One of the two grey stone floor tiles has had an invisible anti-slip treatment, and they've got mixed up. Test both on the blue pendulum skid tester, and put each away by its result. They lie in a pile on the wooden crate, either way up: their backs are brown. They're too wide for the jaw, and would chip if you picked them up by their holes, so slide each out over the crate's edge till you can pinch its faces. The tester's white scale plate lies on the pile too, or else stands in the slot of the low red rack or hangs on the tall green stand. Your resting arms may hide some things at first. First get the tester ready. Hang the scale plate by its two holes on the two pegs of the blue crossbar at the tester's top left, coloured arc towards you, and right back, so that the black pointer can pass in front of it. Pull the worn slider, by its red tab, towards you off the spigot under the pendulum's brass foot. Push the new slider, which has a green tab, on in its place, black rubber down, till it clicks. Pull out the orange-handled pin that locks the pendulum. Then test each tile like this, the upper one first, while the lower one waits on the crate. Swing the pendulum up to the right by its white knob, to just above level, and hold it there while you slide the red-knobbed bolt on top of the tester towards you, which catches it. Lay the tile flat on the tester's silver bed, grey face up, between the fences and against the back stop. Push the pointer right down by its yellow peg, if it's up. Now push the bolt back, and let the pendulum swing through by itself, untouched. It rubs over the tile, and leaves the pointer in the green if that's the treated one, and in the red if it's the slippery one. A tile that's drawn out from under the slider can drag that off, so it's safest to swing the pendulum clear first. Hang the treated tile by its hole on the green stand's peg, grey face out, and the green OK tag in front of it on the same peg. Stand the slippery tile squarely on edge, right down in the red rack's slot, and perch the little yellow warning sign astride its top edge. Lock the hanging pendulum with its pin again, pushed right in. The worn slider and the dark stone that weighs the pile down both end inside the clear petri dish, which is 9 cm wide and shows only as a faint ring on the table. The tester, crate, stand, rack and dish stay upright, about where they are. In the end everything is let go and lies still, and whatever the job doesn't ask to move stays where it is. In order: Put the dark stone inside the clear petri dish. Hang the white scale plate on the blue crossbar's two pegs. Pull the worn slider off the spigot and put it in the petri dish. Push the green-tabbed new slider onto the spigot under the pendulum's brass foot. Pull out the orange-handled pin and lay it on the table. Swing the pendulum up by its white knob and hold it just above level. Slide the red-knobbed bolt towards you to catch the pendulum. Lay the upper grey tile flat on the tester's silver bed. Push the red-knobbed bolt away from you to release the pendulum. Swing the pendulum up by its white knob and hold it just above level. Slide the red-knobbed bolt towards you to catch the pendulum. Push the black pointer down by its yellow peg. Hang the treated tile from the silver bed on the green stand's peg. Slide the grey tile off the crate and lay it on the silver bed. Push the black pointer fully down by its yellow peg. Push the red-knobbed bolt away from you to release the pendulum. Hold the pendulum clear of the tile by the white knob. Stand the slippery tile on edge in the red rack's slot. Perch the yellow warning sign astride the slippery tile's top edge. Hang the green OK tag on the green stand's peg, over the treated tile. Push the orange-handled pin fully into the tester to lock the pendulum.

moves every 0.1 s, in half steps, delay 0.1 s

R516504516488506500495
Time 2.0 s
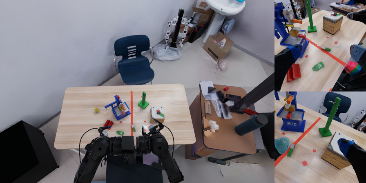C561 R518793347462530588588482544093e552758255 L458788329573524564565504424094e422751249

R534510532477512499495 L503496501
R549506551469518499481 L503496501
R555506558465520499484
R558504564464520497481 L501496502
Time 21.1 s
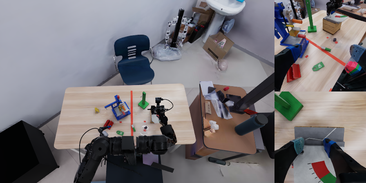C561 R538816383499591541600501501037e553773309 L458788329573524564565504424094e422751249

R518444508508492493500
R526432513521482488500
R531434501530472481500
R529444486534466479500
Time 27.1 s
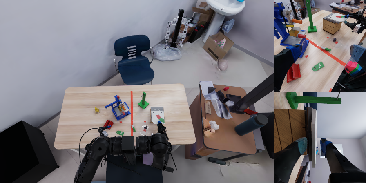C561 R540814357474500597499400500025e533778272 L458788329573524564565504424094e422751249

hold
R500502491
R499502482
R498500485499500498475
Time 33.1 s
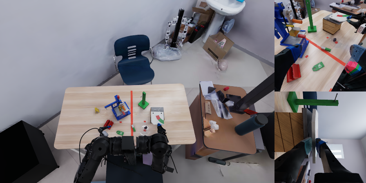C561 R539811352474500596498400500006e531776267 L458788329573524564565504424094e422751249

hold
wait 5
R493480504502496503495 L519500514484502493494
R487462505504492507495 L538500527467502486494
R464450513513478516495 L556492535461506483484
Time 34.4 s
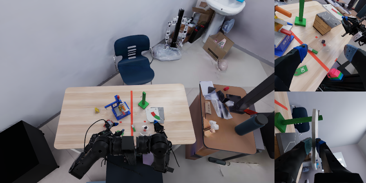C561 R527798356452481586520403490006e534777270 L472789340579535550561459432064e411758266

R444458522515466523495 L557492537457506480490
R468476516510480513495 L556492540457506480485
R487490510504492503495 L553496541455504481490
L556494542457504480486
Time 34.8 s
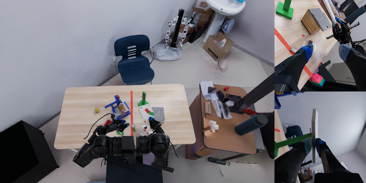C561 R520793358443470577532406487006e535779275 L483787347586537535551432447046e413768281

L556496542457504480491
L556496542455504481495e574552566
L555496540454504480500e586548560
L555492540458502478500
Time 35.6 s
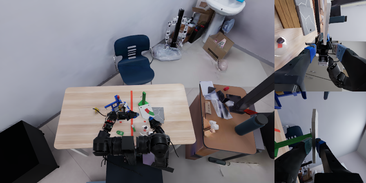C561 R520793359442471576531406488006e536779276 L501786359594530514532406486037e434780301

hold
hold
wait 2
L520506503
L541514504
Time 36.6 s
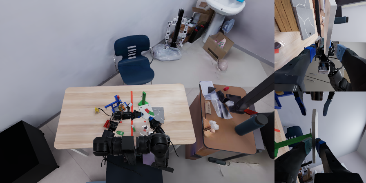C561 R520793359442471576531406488006e536779276 L512788360595529513530406486023e442781303

L497504502498498501478
hold
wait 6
R502500499500500500518
R502500499500500500518
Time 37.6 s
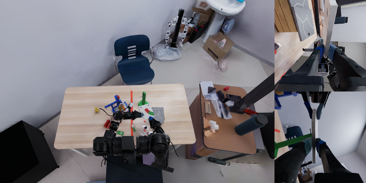C561 R520793359442470576531406487008e536779276 L511790360594530514532406487006e444782302

R499500498500500500514
R499500498
hold
hold
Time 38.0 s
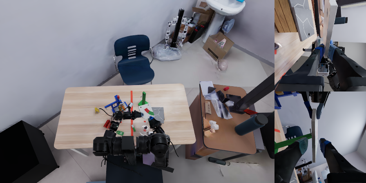C561 R520792359442470576532406487022e536779275 L511789360594530514532406487006e444782302

hold
R514508481
R529516461
R529526454
R525526459496498497500
R493522479493492495510 L483492503522500502496e502502487
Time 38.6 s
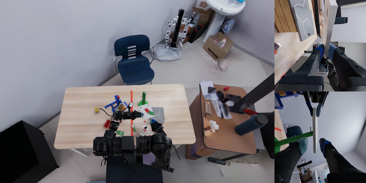C561 R524796351441470575532406488024e538778274 L510789360594530514532406485006e443782301

R465522494488488491510 L464486506541500504496e492504477
R428520506484480488515 L450478509550496504496
R404524508482472487510 L447476507550496504496
R389526510479468487519 L439478502551494506496
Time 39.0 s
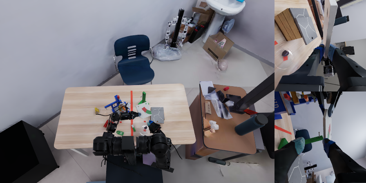C561 R510802352428487568522403505042e538778274 L502786361593526525534417456006e439782296

R382524513478468485514 L436478499552494507496
R381520516481468486515 L429478496552494507496
R383518517481468486508 L426476495551494508496e469492458
R403514515482474489505e508510548 L417480491550492511496e465486453
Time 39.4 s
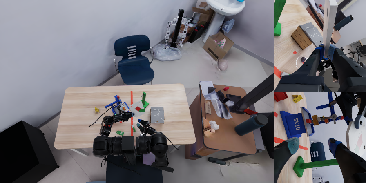C561 R491808354416505553509403523059e537780278 L490782360592520535539437433006e432780290

R421508514489478492500e517508548 L412480490550492511496
R458508503494484494500 L402490484549494514496
R488504502498494497500 L395496485548492517496
L390518479542498522496
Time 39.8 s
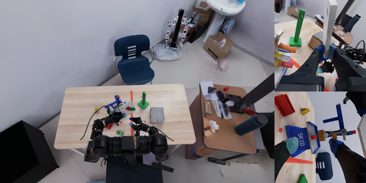C561 R480808356411509545505404528060e538781284 L471778360587513548549466420006e418771283

L384534477540500523496e383354512
Re520496507 L380558487533502527496
Re523496508 L383576496526504529496
L409594517511502528496
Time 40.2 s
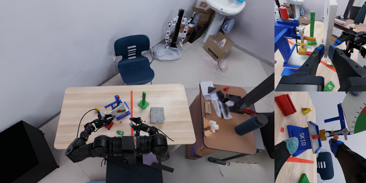C561 R481809355411510544503405530060e539781285 L449790358585518550552495414006e401754288

L437588535505502520496
L462570539501502513496e509516566
L474550540499502510496
L481522540
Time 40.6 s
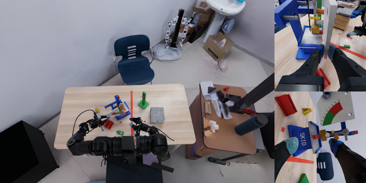C561 R480809355411510544504404529060e540780285 L442803364584526548550500413006e401754297

L487506539
Re515496506 L492498523
Re514496504 L497496511
L501496502
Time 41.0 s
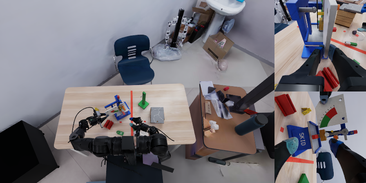C561 R481809356411510544504404529060e541780286 L440804368584527548550500413006e402755303

L502494503
L502494503
L502496503
L501496502
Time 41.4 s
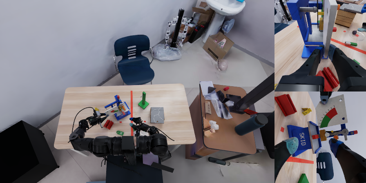C561 R480809356411510544504404529060e542780286 L440804368584526548550500413006e402755303

hold
hold
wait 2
L502502503
L507502508
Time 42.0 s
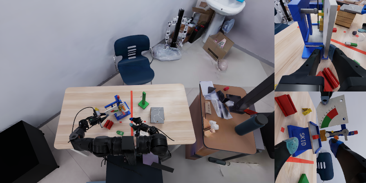C561 R480809355411510544504404529060e542780286 L440803368584526548550500413006e403755303

L505502509
L499502507
L496502505
hold
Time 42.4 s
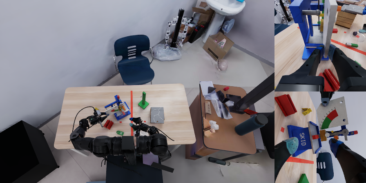C561 R480809355411510544504404529060e542780286 L441803370584526548550500413006e403755304

hold
hold
hold
L497500504
L497500506
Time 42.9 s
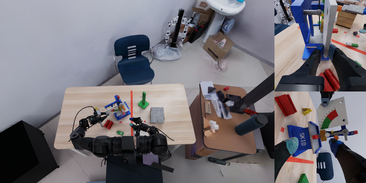C561 R480809355411510544504404529060e542780286 L441804370584525548550500413006e403755305

L497500506
hold
L497500504
L494500510
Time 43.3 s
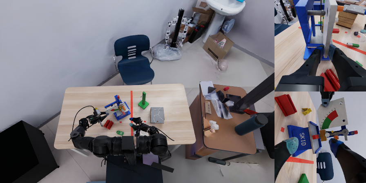C561 R480809355411510544504404529060e542780286 L440803371584525548550500413006e403754307

L493500513
L493500513
L495502507
L497502502
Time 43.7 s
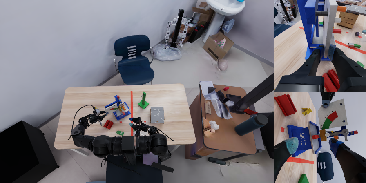C561 R480809355411510544504404529060e542780286 L439803373584525548550500413006e404754309

hold
hold
hold
L495500507503500501496
L490500515504498503496
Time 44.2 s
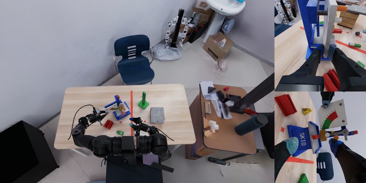C561 R480809355411510544504404529060e542780286 L438803374584525549550501414006e404754310

L490502515
L494504510
L498504505
L497502504
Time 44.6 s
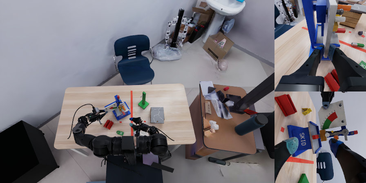C561 R480809355411510544504404529060e542780286 L438804375583526549550502414006e405754312

hold
hold
hold
hold
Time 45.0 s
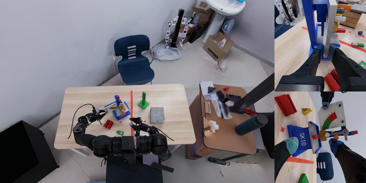C561 R480809355411510544504404529060e542780286 L437804375583525549550502414006e406754312

hold
R495500507484512504496 L498498501503498501514
R492502514469524510500 L498498501503498501514
R486500512464530513495 L502502499500500500511
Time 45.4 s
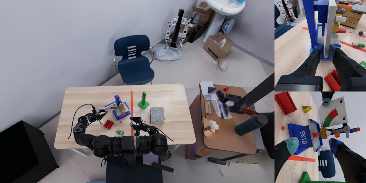C561 R480809358414513550508408537057e540780285 L437803376583524550551503414017e406754312

R485502511461530513500 L502506495
R489500513461530513493 L503504496
R489498513462528514494 L503502496
R488500511462530514494
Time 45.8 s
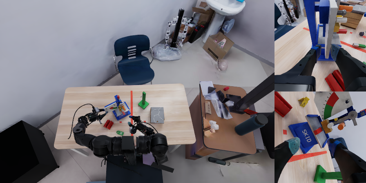C561 R478810361427523564527424559049e533781280 L437804376583525550551502414018e405754312

R488500511464530513500e473498485
R488500511462530514493e477500492 L482496489
R484500509463526512495 L466490480
R484498511464526513492 L454488475
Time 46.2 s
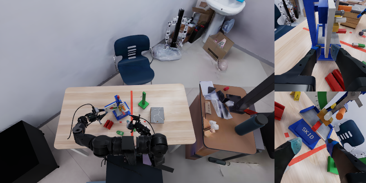C561 R477811364438534571544440567043e527780278 L435802375583524550551503414018e405753312

R484498511463528516494 L457492472
R492502514461530513494e463498504 L472498483
R489500513461530513500e476500514 L486498496
R485496515465528511500 L498498501
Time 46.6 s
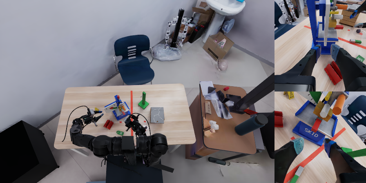C561 R476813366450550570563465570036e519780279 L429801371583525550551503414018e403751310

R486492519468530513500
R483492519468528513500
R485494518466528512500
R483494519466526512500
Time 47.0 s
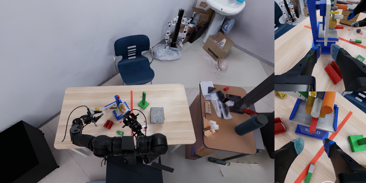C561 R474813370461565565581491558036e518781287 L429801371583525550551503414018e403751310

R484494520467526511500
R490494515481516506500
R493492508
R495498498
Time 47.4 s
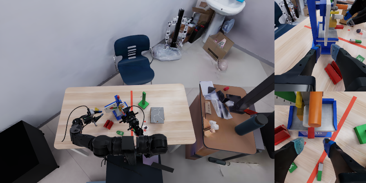C561 R473812372465571561586500550036e517782293 L429801371583525550551503414018e403751310

R495498498
R496498500
hold
hold
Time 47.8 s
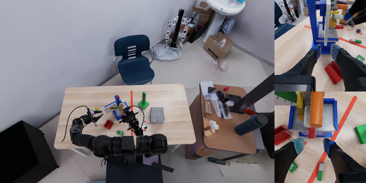C561 R472812372464571561586500551036e517782294 L429801371583525550551503414018e403751310

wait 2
R489510509
R481520515
R477526520501498502500
R475526521e510498538
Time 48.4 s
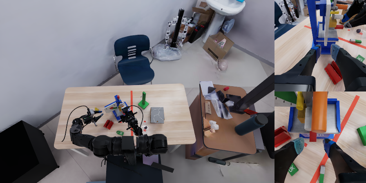C561 R469815374463571560586501551036e517782296 L429801371583525550551503414018e403751310

R486516512500500500464e508498527
R498506505501498497464
R505504502501500497478
R504504500500500500487
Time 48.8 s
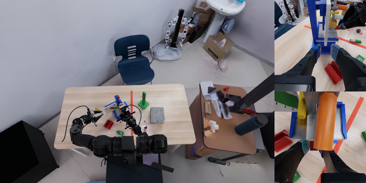C561 R466816376463570561586502550014e517782300 L429801371583525550551503414018e403751310

R504504500500500500488
R504504500500500500488
R509504488
R514504476
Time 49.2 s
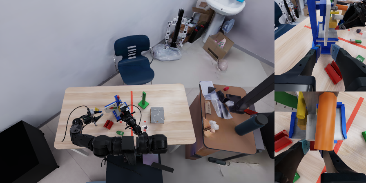C561 R467816376463570561586502550013e519782299 L429801371583525550551503414018e403751310

R519504469
R520502466e547504490
R519502464e553504496
R521502468
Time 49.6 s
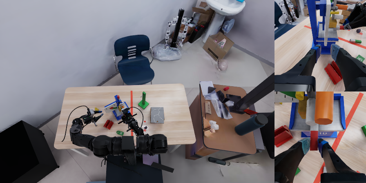C561 R471817370463571560586502550013e524783297 L429801371583525550551503414018e403751310

R509494483
R501500490
hold
hold
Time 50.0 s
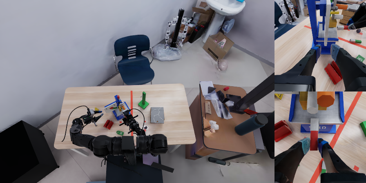C561 R472817368463570561586502551013e529783295 L429801371583525550551503414018e403751310

R518504488499500498490
R537512477
R564522462495500496490
R577526453494500497490
R587526451495500496490e575480454
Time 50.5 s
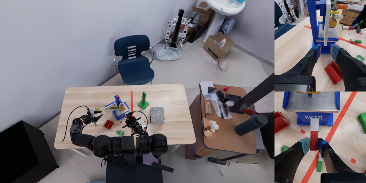C561 R482820361464572559586502551013e536781289 L429801371583525550551503414018e403751310

R590528448495500496490e576472451
R592528447496500493490
R589528446494500494490
R585526448495500496490
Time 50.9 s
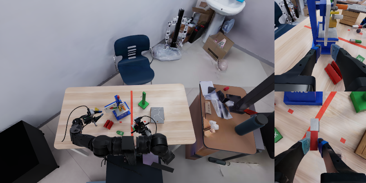C561 R501826350466575556586500551013e551775280 L429801371583525550551503414018e403751310

R585526451495500496490
R566524459495500496490
R551524469495500496490
R527534483
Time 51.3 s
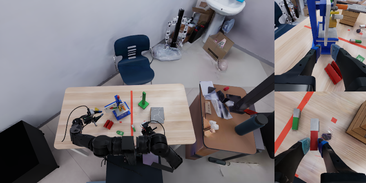C561 R513831344467577555586500551013e557770275 L429801371583525550551503414018e403751310

R516546491
R504530495
R498508501
R496496505
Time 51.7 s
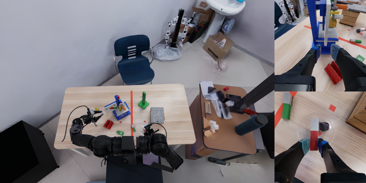C561 R516836342469579553586500551013e558769275 L429801371583525550551503414018e403751310

R496498505
R496496505
R494496506
R497498502
hold
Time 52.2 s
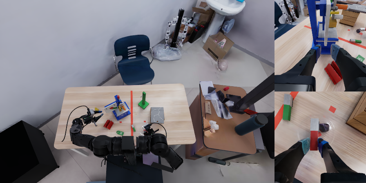C561 R515836343469578554586500551013e557770275 L429801371583525550551503414018e403751310

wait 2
R494512501
R489524504502498499490
R490528503
R497524502
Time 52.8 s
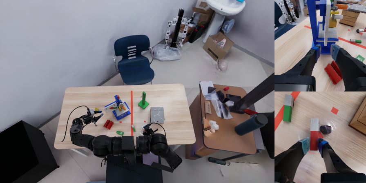C561 R513839343468577555586499552014e556771276 L429801371583525550551503414018e403751310

R501522502
R503522501
R503514501
R502506499
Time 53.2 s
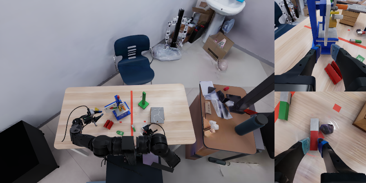C561 R513842344468578554586499552014e554772277 L429801371583525550551503414018e403751310

hold
hold
R500500500499500498514
R500500500499500498509
R501500502500500500507
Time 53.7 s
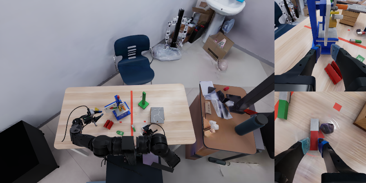C561 R513843343468578554585499552022e554772277 L429801371583525550551503414018e403751310

hold
hold
hold
R500476500
R500450500
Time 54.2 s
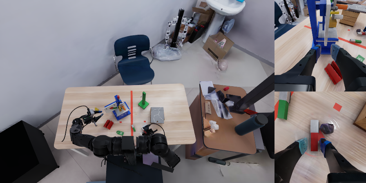C561 R512841344468578554585499552022e555772276 L429801371583525550551503414018e403751310

R497438499
R503444496
R478472498504508503505
R460498502510516506505
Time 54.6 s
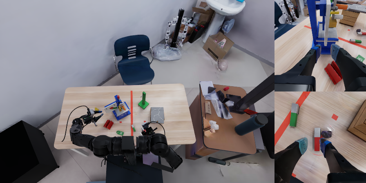C561 R512830346469576557586497550023e554771275 L429801371583525550551503414018e403751310

R427520500516518512515
R410532500518518513513
R419542495516510512509
R437542498515502510500
